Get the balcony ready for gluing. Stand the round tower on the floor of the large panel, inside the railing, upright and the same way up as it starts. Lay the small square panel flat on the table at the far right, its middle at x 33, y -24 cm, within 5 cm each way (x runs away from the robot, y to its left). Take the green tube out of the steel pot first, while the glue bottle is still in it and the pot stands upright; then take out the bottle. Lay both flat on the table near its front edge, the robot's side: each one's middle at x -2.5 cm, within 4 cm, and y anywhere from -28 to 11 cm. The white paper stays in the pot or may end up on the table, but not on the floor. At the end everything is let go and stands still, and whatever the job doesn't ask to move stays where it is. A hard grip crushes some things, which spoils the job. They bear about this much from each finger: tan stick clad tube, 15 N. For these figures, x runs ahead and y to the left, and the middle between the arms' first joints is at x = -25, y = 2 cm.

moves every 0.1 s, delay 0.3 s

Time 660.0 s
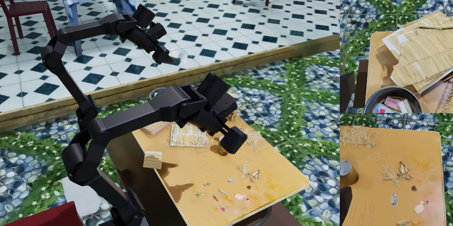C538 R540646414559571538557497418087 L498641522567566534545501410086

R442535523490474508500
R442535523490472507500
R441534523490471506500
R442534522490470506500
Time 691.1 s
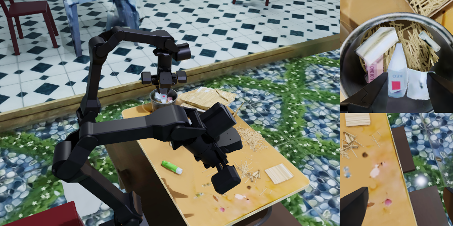C538 R543654385561578512521499402060 L492688521496600505401496486031

L500515504
L500512503
L500511501
L500506500
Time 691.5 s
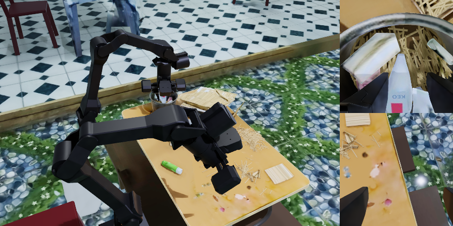C538 R543654385561578512521499402060 L492696523496600505401497486031

L500502499
hold
hold
hold
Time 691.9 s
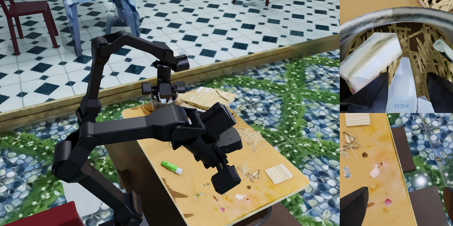C538 R543654385561578512521499402060 L492699523496600505401497486031

hold
L500500500500500500495
L500500500500500500495
L500500500500500500492
L500500500500500500492
L500500500500500500495
L499501500500500500493
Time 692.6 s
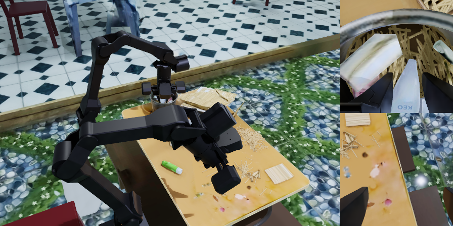C538 R543654385561578512521499402060 L492699523496600505401497486024

L500500500500500500495
L500500500500500500493
L500500500500500500494
L500500500500500500495
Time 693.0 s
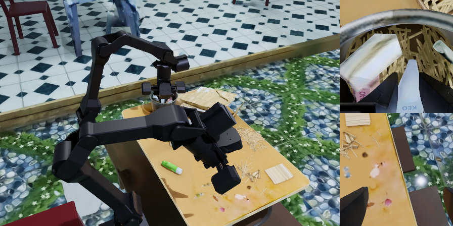C538 R543654385561578512521499402060 L492699523496600505401497486015

L500500500500500500495
L500500500500500500506
hold
hold
hold
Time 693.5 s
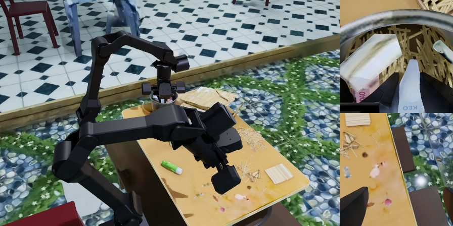C538 R543654385561578512521499402060 L492699523496600505401497486014

L500492500
L501484500
L503473499
L504466497
L502461492
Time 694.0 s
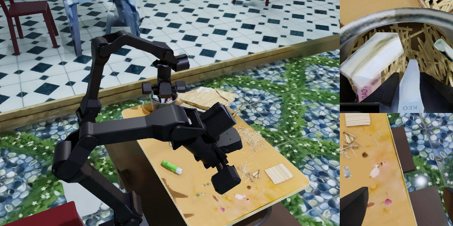C538 R543654385561578512521499402060 L492696523496600505401497486014

L501461487500501500500
L500474474500494500500
L500486465499487499500
L500498449499482500500
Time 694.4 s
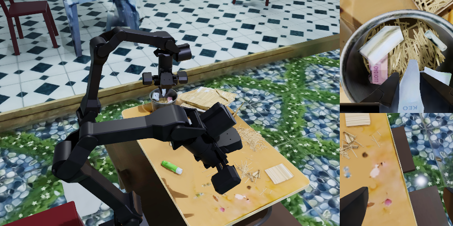C538 R543654385561578512521499402060 L493682520496600505401496486014

L500503439499480500500
L500506432499480500500
L499505430499479500500
L500506429499478500500
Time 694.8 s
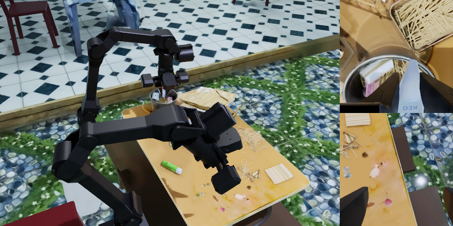C538 R543654385561578512521499402060 L494679502495600505406497466014

L500507429500478500500
L502519436500475501500
L505530441501473501500
L506538454501472501500
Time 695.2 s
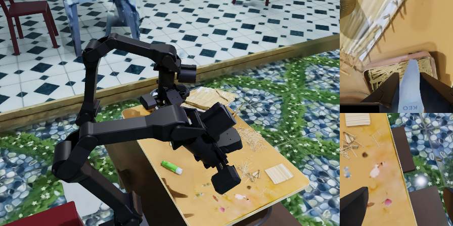C538 R543654385561578512521499402060 L494681474494600504420498440014

L507540464501474501500
L505537478501482501500
L502534487501490500500
L500525494500496500500
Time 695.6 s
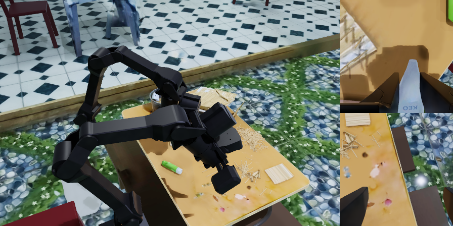C538 R543654385561578512521499402060 L497695455492600505447500415014

L500518499
L501512500
L500510500
L500506500
